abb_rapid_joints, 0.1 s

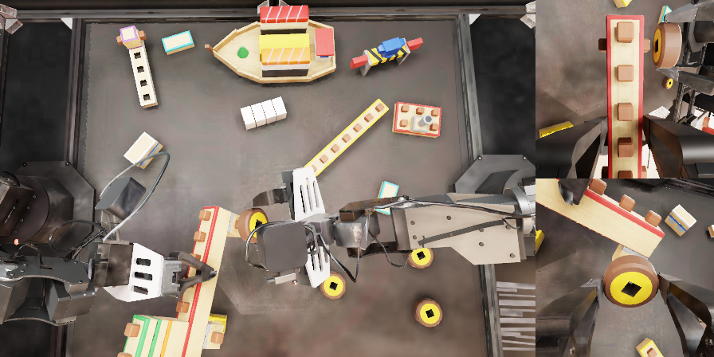R joints 7 1 20 -17 20 5, -35 34 201, 0 76 -65, 97 16 19, 51. L joints -24 -22 36 25 41 -126, -97 116 215, -3 -66 -75, 0 -75 66, 31. Camera -29 15 697, 13 0 -99, -1 -100 0
T_ROB_R: MoveAbsJ [7.3,0.7,20.4,-16.9,19.9,5.2], vmax, fine, tool0;
T_ROB_R: g_MoveTo 50.8;
T_ROB_L: MoveAbsJ [-24.4,-22.2,35.8,25.1,41.3,-126.3], vmax, fine, tool0;
T_ROB_L: g_MoveTo 31.1;

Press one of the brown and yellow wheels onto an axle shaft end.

T_ROB_R: MoveAbsJ [7.1,1.3,19.7,-16.1,19.7,3.4], vmax, fine, tool0;
T_ROB_R: g_MoveTo 10.4;
T_ROB_L: g_MoveTo 0.0;
